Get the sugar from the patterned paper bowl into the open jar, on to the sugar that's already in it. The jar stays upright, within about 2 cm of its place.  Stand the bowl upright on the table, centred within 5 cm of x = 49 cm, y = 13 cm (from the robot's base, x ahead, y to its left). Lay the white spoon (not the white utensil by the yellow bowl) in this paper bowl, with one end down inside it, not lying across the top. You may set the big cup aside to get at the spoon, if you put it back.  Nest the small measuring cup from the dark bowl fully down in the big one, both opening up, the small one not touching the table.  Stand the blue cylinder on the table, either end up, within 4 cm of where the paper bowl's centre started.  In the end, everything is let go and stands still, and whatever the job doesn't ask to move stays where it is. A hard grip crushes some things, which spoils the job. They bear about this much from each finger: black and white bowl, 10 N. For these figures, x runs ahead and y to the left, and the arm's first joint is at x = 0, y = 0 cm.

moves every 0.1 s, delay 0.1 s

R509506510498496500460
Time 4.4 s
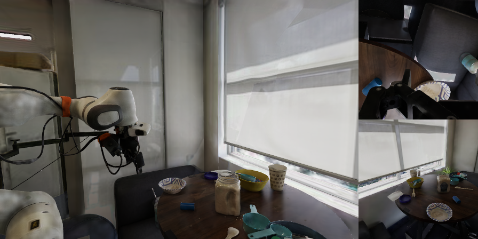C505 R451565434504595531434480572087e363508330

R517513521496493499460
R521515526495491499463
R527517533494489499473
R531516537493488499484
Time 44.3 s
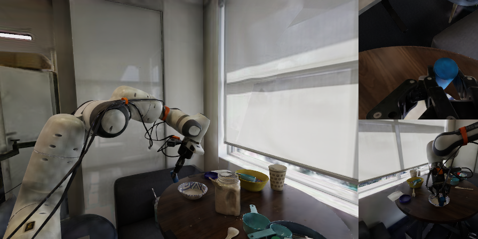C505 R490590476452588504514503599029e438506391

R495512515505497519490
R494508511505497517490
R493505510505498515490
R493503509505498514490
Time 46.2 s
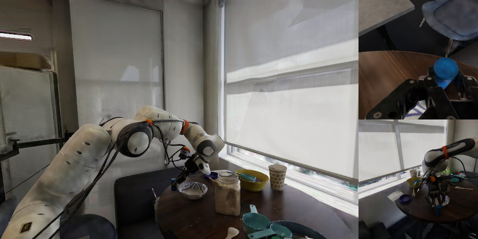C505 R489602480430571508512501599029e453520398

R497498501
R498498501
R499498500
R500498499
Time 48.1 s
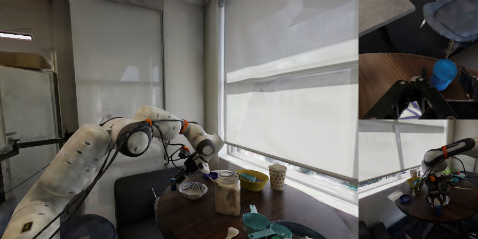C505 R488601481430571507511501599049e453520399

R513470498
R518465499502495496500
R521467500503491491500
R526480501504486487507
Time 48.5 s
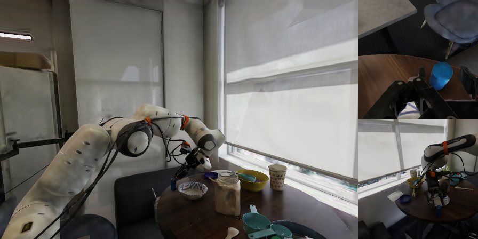C505 R490594480430571507508499600052e453520399

R529492500504483484507
R531501502504481483505
R533507503504480483500
R536510505505480483500
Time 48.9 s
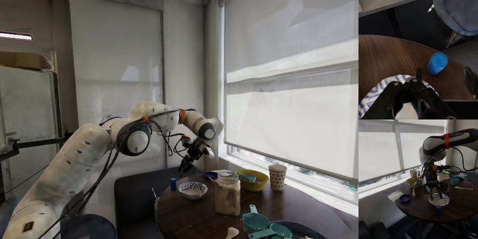C505 R497588480441581501492493599059e452520400

R539512506505480482500
R540513507506481482500
R541512507506481482500
R540512507506480482500
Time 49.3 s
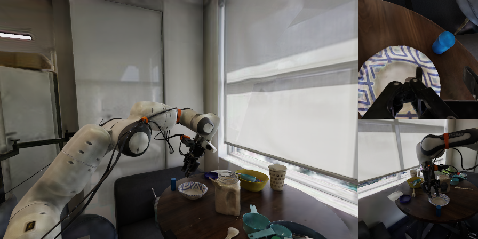C505 R505589480455589495471490595059e451521402

R540511506506480481500
R539510506506480481500
R538509504506480481500
R526508501504486486500
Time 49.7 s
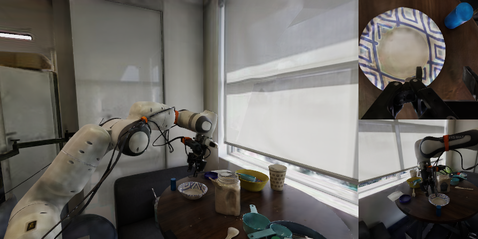C505 R516591483472596495451490587059e450521403

R522507498503487487500
R521506497503487488500
R520506497503487488500
R514505497502491490500
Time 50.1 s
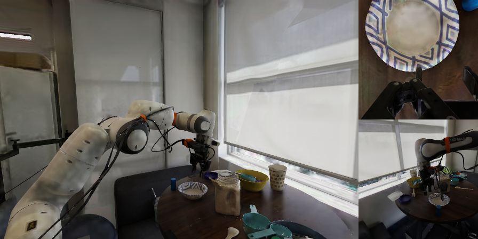C505 R523592484484599497439492579059e449519402

R512505497501492491500
R512505497501492492500
R512505497501492491500
R513505498501492491500
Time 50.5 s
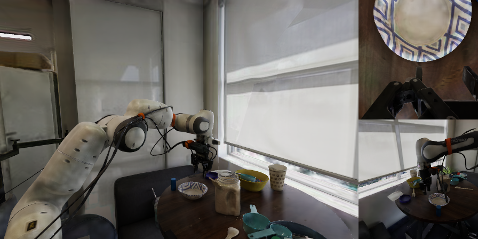C505 R526592484490600498433495574059e448517401

R512505498501492491500
R511505498501492492500
R508504497501494494500
R505504497500496495500
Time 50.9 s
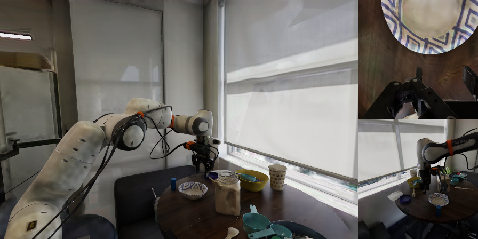C505 R529593484496600499428497570059e447516401

R504503497500497496500
R503503497500498497500
R503503498500498497500
R504504498500498497500
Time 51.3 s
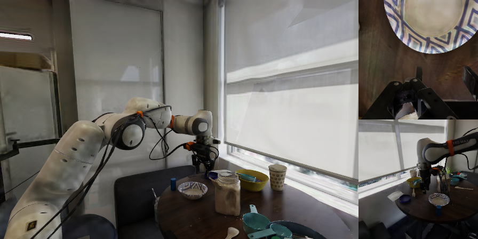C505 R529593484497600500427498569059e447516400

R503503498
R501502498
hold
hold
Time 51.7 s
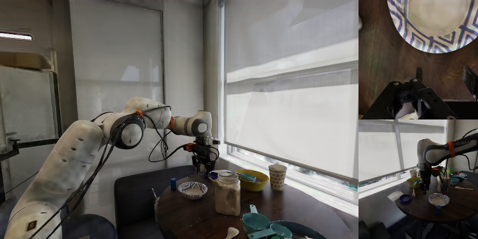C505 R530594484500600499426500568059e446515400

hold
hold
hold
hold
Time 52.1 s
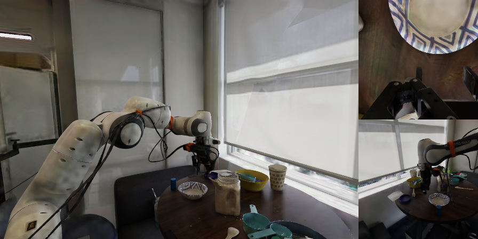C505 R530593483500600499426500567059e446514399

hold
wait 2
R502509501500501500500
R503517501
R503531501
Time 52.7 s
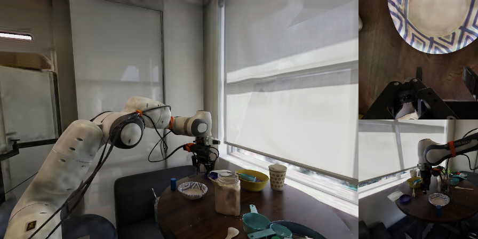C505 R530594483500600500426500567059e446515399

R503542501
R503535502
R498525497
R495513493
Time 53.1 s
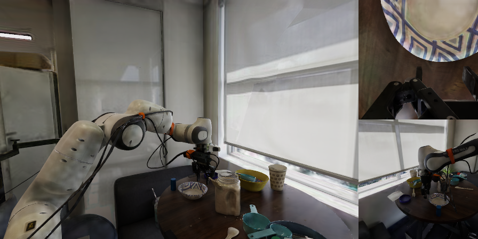C505 R530604483499600500426500567059e447515399

R489505487
R484500482
R477497474
R471495469
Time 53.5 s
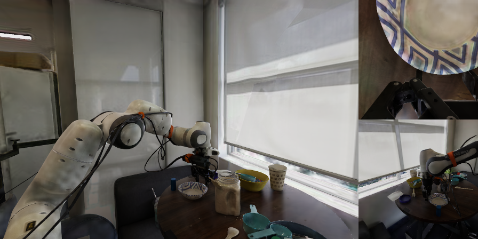C505 R528607481499600500426500567059e446513398

R467495465
R466496465
R468496468
R476497478
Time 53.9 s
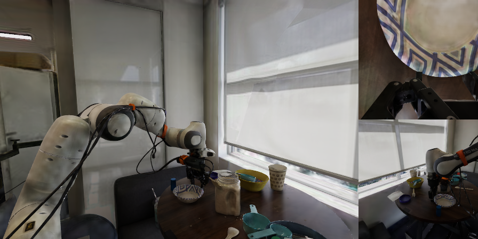C505 R521607472500600498426501567059e439506392

R479497482
R482498486502502501500
R484498488502502501500
R486497489502502501500
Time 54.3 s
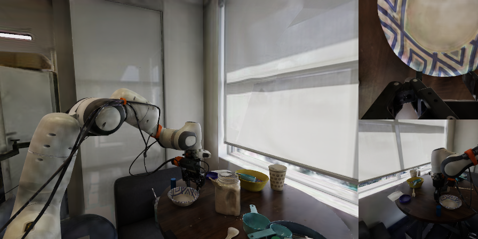C505 R515607466501600498426502567059e434502388

R488497491503502501500
R490496493503502501500
R491497493503502501500
R491496494502502502500
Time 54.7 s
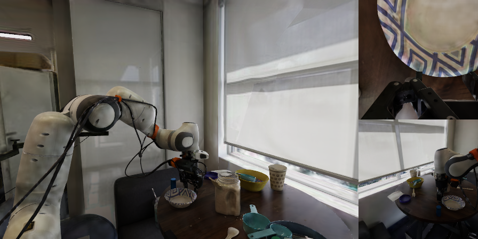C505 R512607463501600498426502567059e431500386

R492497495502502502500
R494496498502502502500
R496496500503502501500
R498497501503502501500
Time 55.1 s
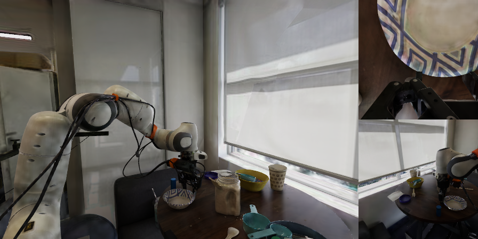C505 R510607461501600497426503567059e429499384

R498497502503502501500
R499497502502502502500
R499497502502502502500
R500497502
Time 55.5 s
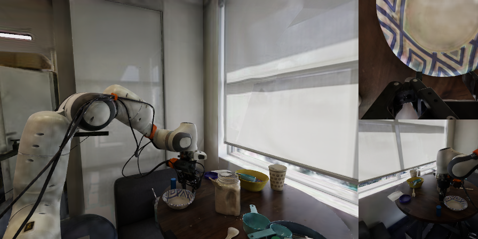C505 R510607461501600498427502568059e429499384

R500497501
R501498501
hold
hold
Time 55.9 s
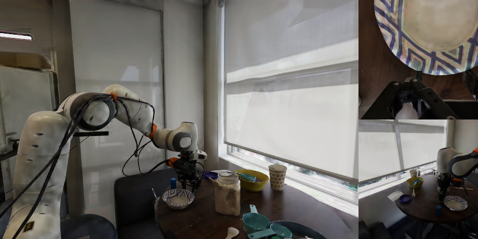C505 R510606462500600500427500569059e429498384

hold
R504483503
R507467507
R510462494500500500468
R512464480500499500468
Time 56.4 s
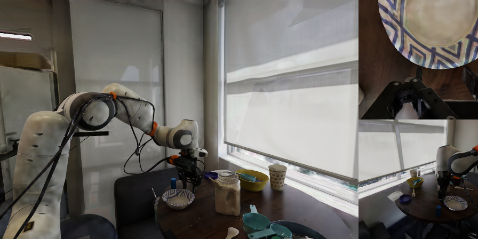C505 R511601462500600500427500569057e428498383

R511471469500499500472
R511483459499500501482
R510492455499500501493
R508499452
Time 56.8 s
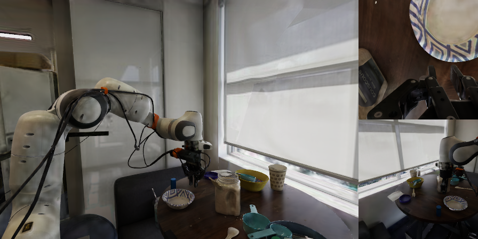C505 R516592454501600500427500568027e426496380

R503503463
R502503463
R503503462
R505503457
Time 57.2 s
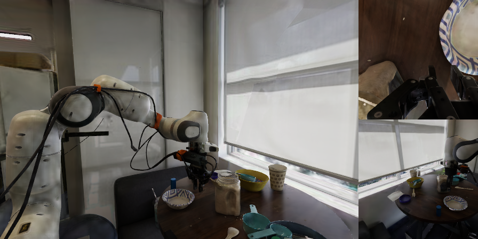C505 R519592442500600500427500568027e424495376

R504503464
R504503463
R505503462
R507504458
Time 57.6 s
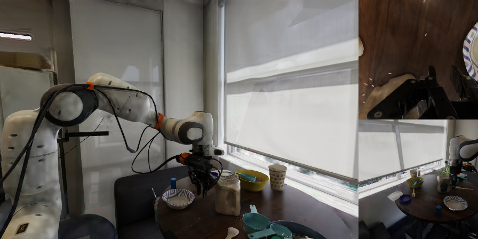C505 R522592430499600499427500568027e423494373

R506504467
R507504466
R507504464
R509504459
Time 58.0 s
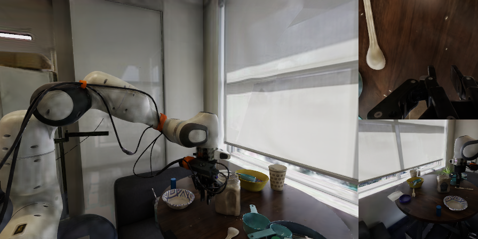C505 R525593418498600499427499568027e421494370

R507504467
R508504466
R508504464
R509505462
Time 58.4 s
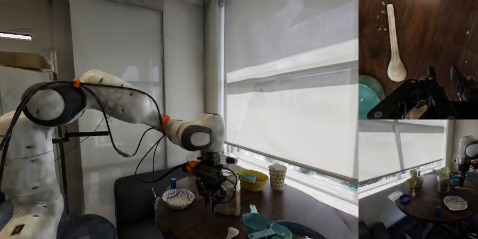C505 R528593407498600499427499568027e421493368

R508504467
R508504471500499498500
R506504476
R506504479
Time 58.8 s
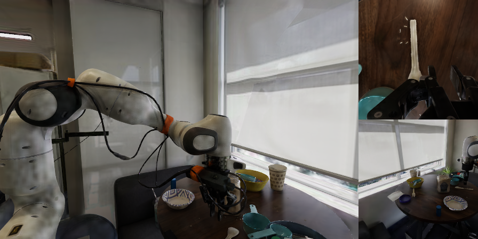C505 R531594396498600500427499568027e421493366

R505504481
R505503484
R504503487
R504503489
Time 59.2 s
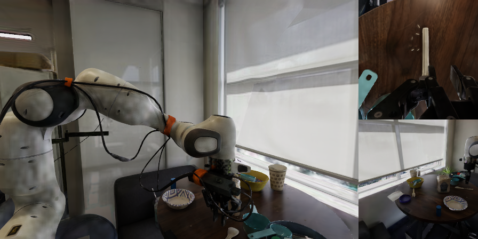C505 R532594391498600500427499568027e421493365

R504503490
R504503490
R504504490
R503504492
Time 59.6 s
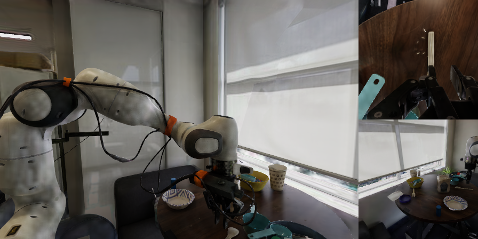C505 R533594388498600500426499568027e421493365

R503503495
R502503497
R502503499
R502503499
